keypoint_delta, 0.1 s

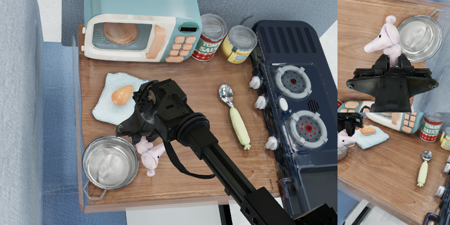R 108 655 276, -1 100 0, -96 -1 -26, 13. Camera 740, 21 87 44, 97 -23 0

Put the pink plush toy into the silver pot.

R449504478491499507511499496
